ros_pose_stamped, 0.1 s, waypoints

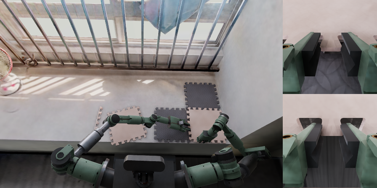R 269 -444 33, 0 1 -100, -2 -100 -1, 20. L 383 -349 35, -1 -86 -50, -100 1 0, 24. Camera -107 -1 1380, 51 3 -86, 4 -100 -1
right_pose: {position: {x: 0.2688, y: -0.4436, z: 0.0332}, orientation: {x: -1.000, y: 0.009, z: 0.000, w: 0.003}}
right_gripper: {position: 0.0196}
left_pose: {position: {x: 0.3835, y: -0.3489, z: 0.0349}, orientation: {x: 0.609, y: -0.617, z: 0.351, w: 0.355}}
left_gripper: {position: 0.0241}

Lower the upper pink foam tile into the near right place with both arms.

right_pose: {position: {x: 0.2672, y: -0.4452, z: 0.0301}, orientation: {x: -1.000, y: 0.011, z: 0.003, w: 0.006}}
right_gripper: {position: 0.0000}
left_pose: {position: {x: 0.3819, y: -0.3505, z: 0.0317}, orientation: {x: 0.607, y: -0.620, z: 0.346, w: 0.357}}
left_gripper: {position: 0.0000}
